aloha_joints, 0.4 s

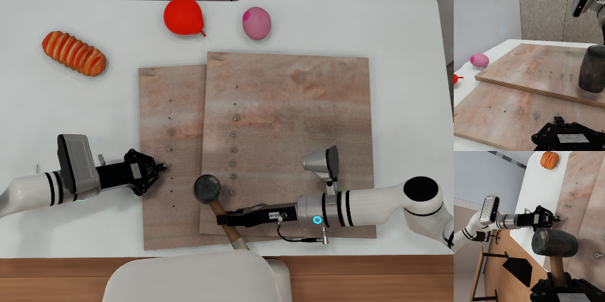R joints 17 88 36 70 -41 51 -50, 194 -36 103, -4 89 -45, 27 -42 -87, 24. L joints -13 -101 122 47 53 54 -60, 300 91 40, 25 -82 -52, -95 -30 0, 1. Camera 144 -11 881, 22 -3 -98, -2 -100 3
[-0.222, -1.765, 2.121, 0.828, 0.929, 0.947, -1.054, 0.02, 0.288, 1.543, 0.632, 1.218, -0.714, 0.884, -0.879, 0.38]

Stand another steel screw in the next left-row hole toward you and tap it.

[-0.259, -1.795, 2.114, 0.771, 0.928, 0.951, -1.041, 0.00, 0.288, 1.543, 0.632, 1.218, -0.714, 0.884, -0.879, 0.00]
